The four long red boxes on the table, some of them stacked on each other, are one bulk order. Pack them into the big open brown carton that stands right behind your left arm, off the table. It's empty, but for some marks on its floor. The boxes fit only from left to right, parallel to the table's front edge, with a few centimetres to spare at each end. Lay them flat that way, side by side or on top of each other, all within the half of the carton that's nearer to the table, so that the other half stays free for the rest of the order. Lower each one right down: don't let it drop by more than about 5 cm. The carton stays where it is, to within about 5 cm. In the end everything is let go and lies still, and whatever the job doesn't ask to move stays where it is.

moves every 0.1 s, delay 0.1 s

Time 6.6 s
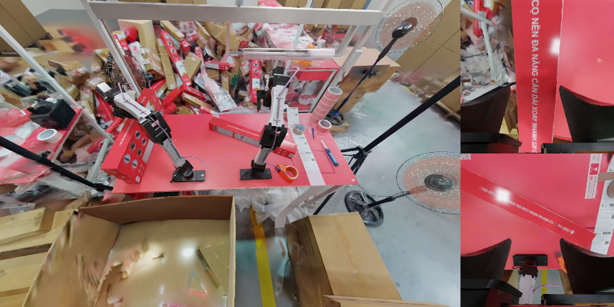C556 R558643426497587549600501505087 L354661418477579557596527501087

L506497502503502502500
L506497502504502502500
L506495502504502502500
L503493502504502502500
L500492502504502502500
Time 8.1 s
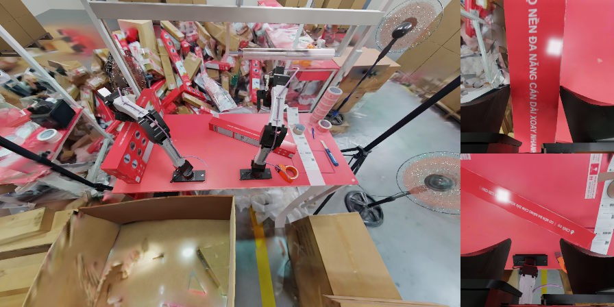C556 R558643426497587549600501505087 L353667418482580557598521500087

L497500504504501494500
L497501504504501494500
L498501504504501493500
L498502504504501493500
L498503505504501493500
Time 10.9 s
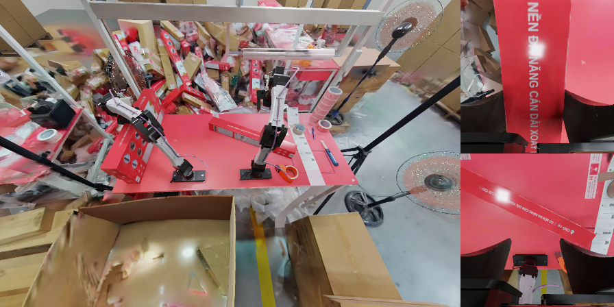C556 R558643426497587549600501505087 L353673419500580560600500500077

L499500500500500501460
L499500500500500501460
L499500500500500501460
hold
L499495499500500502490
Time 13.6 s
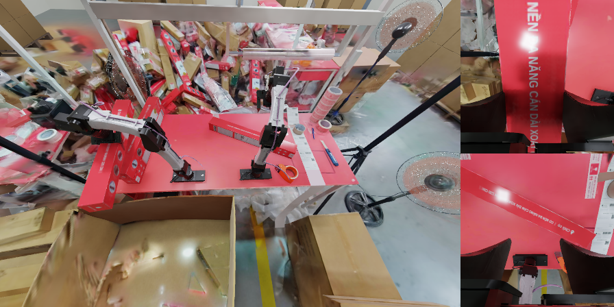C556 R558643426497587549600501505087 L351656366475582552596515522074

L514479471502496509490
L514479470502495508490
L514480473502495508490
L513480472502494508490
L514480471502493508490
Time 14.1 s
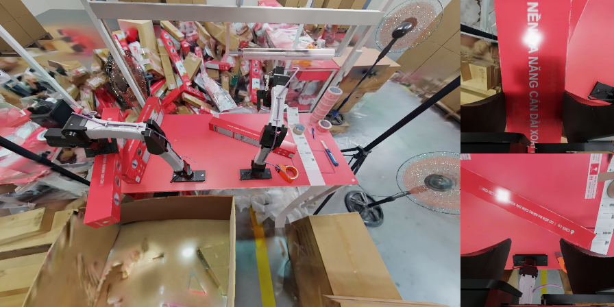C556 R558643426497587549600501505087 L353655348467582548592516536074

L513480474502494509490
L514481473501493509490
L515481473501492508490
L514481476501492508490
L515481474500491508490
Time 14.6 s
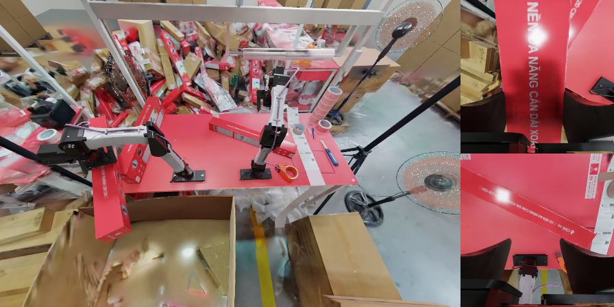C556 R558643426497587549600501505087 L356655332459581542584516551075

L516481473500491508490
L516481475500491508490
L517482475499490508490
L518482476499490508490
L518481478499491507490
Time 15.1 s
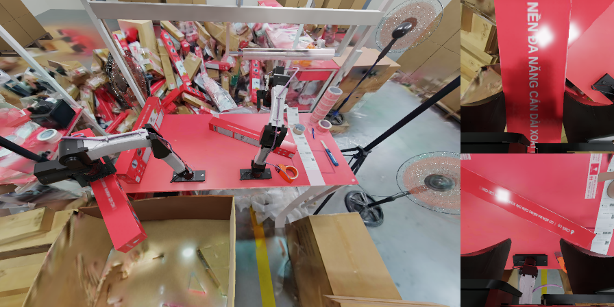C556 R558643426497587549600501505087 L361655315452581533573516566075

L519481476498490508490
L521481476498490508490
L520481478498490508490
L522481478497490508490
L523481479497490507490
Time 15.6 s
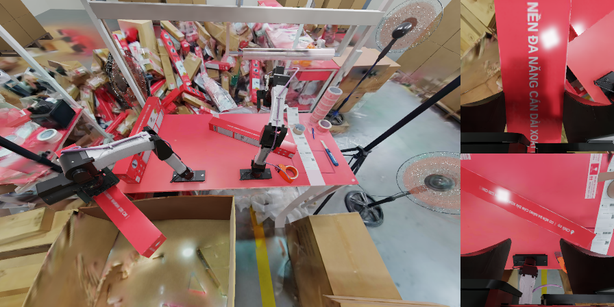C556 R558643426497587549600501505087 L370655300446581523558516580075

L522481481497491507490
L524481481496490507490
L525481481496490507490
L524481483496490507490
L526481483495490507490
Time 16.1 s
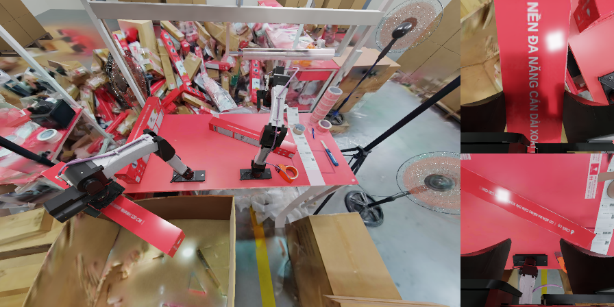C556 R558643426497587549600501505087 L381655287443581512541516590075

L527481484495490506490
L526481486495490506490
L528481487495490506490
L529481487494489506490
L528481488494490506490
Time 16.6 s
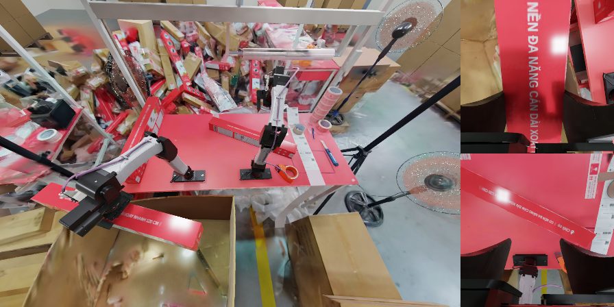C556 R558643426497587549600501505087 L394655276442581500523516596075

L528481490494490505490
L525481493494491505490
L522481495494492505490
L517481498494495505490
L512481500493496505490
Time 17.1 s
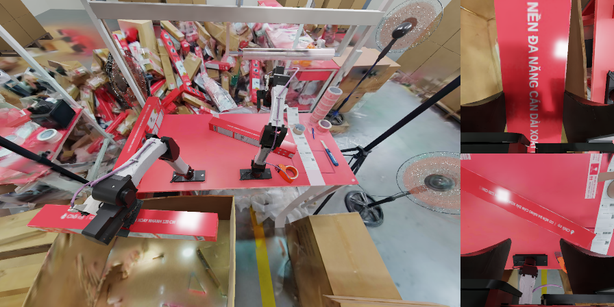C556 R558643426497587549600501505087 L408655269443581490505516599075

L509481502493497504490
L507481503493498504490
L505481504493499504490
L504481504493499504490
L504481504493499504490
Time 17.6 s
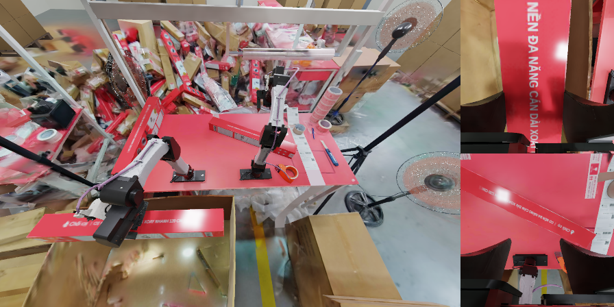C556 R558643426497587549600501505087 L414655267443581486498516599075

L504481504493499504490
L504481504493499504490
L500481505493500504490
L497481506493501504490
L495481506493502504490
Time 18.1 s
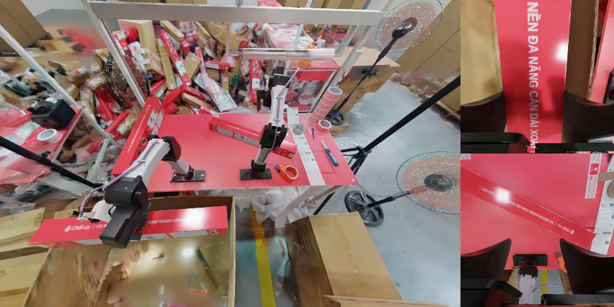C556 R558643426497587549600501505087 L417655266444581483494516599075

L495481506493502504490
L495481507493502504490
L495481506493502504490
L495481506493502504490
L495481506493502504490
L495490508496502504490
L495500509500502504490
L495515510505502504490
L496527509509502504490
L496521507507502504490
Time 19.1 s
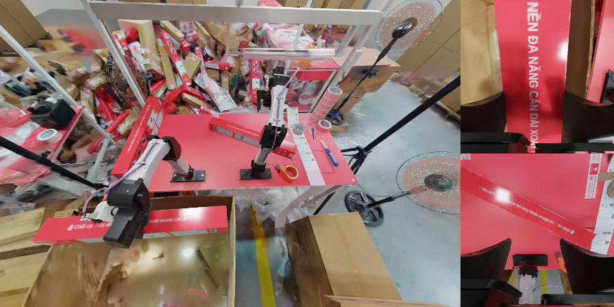C556 R558643426497587549600501505087 L417659268443581488494511599075

L496524506506502504490
L494531504506502504490
L494525505506502504490
L495524506504502503490
L495525504501502504490
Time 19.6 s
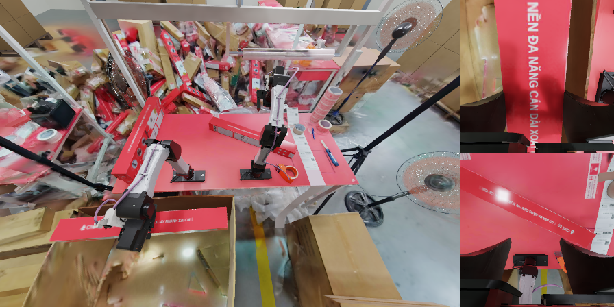C556 R558643426497587549600501505087 L417671269443582496494501600075

L495531506501502503490
L495530509500501503490
L495529508499501503490
L495528510498501503490
L495528510498501503490
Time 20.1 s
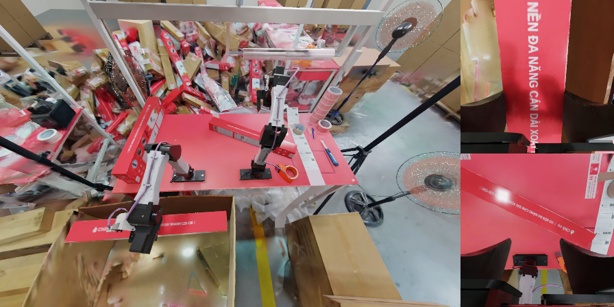C556 R558643426497587549600501505087 L417689270443582498494498600075

L495529510498501503490
L495517509498501503490
L495518508499501503490
L494523505498501503490
L494524505498501503490
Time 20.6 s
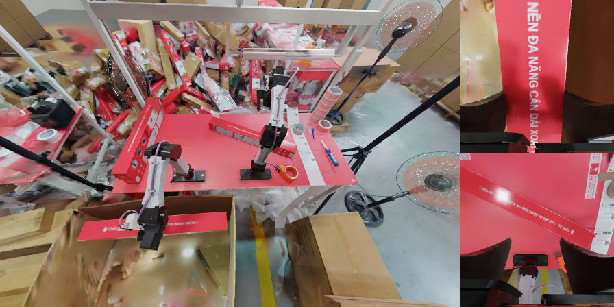C556 R558643426497587549600501505087 L417702271443582497494500600075

L495530508501501503490
L495535507502501503490
L494542507502501503490
L495530510503501503490
L495529510504501503490
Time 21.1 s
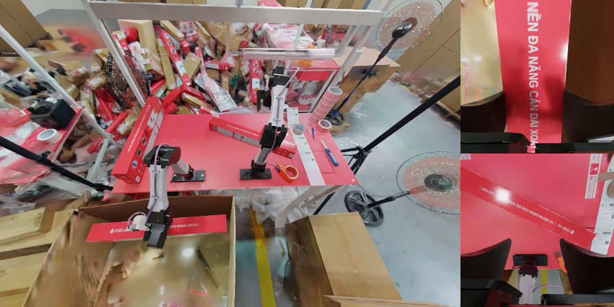C556 R558643426497587549600501505087 L417717271442582495494503600075

L494532506502501503490
L494540504502501503490
L495531511504501503490
L495531512504501503490
L495533507502501503490
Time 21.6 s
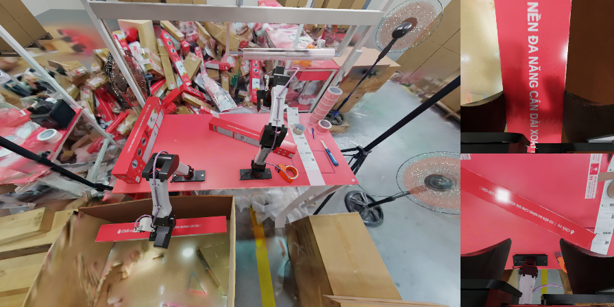C556 R558643426497587549600501505087 L417730272443582495494501600075

L494535506502501503490
L495539512504501503490
L495541512504501503490
L495533511503501503490
L495533512503501503490
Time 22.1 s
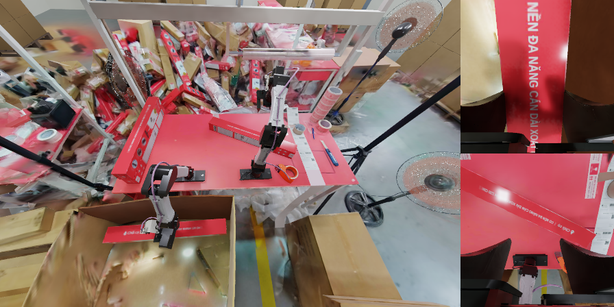C556 R558643426497587549600501505087 L417746271442582494494503600075

L495533510503501503490
L495528509503501503490
L495525511504501503490
L494521506501501503490
L494519504501501503490
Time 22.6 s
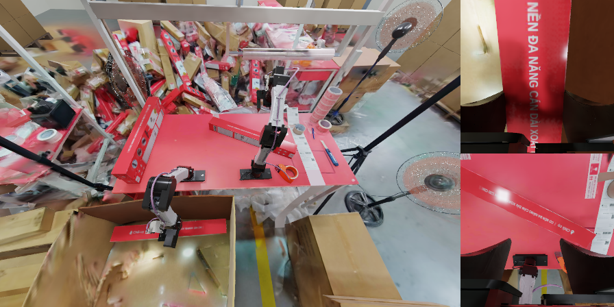C556 R558643426497587549600501505087 L417758272443582496494501600075

L494517506502501503490
L494510504502501503490
L494507500500501503490
L494505498499501503490
L494507498499501503490
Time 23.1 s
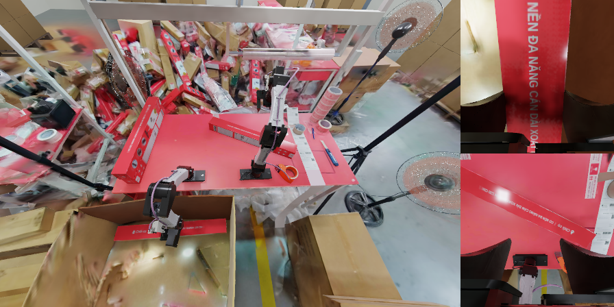C556 R558643426497587549600501505087 L417765274443582497494500600075

L494508501500501503490
L494508501501501503490
L494508501501501503490
L494505500500501503490
L494502500500501503490
